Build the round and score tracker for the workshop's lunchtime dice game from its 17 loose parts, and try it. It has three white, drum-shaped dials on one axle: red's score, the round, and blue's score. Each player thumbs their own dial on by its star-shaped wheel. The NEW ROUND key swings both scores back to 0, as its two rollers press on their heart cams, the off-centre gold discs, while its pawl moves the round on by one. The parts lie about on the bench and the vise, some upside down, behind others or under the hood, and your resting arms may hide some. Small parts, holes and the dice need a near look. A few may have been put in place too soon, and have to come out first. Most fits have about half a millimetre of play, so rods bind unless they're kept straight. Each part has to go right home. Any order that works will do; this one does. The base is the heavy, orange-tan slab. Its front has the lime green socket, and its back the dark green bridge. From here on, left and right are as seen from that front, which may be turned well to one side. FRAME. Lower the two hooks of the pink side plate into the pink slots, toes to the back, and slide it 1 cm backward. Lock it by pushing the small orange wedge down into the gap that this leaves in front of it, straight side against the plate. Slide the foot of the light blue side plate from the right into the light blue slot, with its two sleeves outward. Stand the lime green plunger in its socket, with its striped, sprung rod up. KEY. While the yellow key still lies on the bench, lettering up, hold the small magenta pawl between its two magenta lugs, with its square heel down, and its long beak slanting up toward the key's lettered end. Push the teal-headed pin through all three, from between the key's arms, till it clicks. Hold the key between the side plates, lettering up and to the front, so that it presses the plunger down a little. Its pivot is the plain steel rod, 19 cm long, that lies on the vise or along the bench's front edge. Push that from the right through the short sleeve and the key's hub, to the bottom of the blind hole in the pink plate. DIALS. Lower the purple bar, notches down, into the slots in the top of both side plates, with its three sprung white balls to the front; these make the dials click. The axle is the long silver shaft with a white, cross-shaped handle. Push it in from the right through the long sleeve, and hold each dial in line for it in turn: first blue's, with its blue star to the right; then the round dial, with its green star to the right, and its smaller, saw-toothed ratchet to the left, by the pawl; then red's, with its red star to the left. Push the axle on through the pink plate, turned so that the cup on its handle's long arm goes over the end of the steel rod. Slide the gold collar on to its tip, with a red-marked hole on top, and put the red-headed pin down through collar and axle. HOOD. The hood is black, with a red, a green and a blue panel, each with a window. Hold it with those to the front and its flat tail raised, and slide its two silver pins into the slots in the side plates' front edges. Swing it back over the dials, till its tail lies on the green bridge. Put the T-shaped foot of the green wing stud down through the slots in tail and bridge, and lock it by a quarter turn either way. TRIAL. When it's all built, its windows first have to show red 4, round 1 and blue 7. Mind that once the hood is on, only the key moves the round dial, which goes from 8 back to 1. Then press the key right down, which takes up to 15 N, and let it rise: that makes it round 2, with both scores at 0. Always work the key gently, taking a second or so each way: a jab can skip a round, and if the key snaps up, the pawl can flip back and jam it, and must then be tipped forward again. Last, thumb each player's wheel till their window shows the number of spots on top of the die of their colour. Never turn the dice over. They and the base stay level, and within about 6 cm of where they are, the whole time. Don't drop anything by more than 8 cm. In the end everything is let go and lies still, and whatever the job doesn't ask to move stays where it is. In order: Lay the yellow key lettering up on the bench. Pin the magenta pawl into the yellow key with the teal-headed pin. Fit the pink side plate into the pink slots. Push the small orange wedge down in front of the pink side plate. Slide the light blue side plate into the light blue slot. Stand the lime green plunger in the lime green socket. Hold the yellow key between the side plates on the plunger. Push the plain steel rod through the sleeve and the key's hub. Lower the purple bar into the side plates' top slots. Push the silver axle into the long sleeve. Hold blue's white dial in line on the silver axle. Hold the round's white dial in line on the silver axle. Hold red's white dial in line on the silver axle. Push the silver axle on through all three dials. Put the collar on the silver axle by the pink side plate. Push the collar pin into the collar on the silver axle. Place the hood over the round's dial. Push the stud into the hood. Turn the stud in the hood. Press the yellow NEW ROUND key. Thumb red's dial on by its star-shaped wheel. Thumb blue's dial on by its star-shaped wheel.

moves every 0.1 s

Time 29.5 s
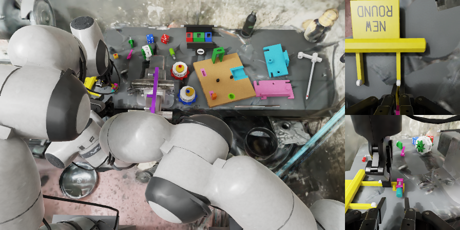C567 R434724361524549584596499473033e510620271 L432733381499600500528500596006e438590290

R503499499 L499503498
R502500500 L499503498
L499503498
L499503498
L499503498
